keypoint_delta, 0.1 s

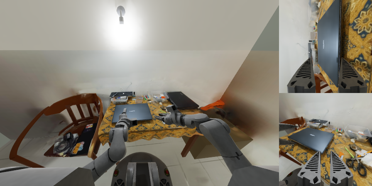R 165 520 498, -45 57 68, 84 0 55, 42. L -124 539 515, -9 52 85, 6 86 -51, 119. Base. Camera 621, 0 50 87, 100 0 0

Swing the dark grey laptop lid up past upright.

R500500500504501502496501497 L500498502499501499499501500 B500500500
